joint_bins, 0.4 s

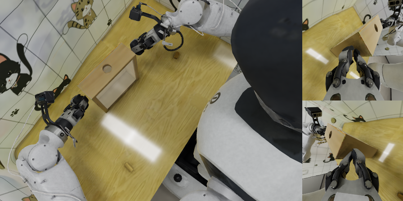R joints -66 -55 70 -108 -9 9 56, 455 -76 231, 44 78 -45, 40 -61 -68, 0. L joints 43 -43 -49 -75 -16 -33 -62, 484 179 230, 17 -88 -45, -61 -45 65, 0. Camera 181 196 1023, 13 -19 -97, -81 -58 0

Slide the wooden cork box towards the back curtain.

131 124 125 135 128 125 127 0 129 125 128 128 134 128 135 0
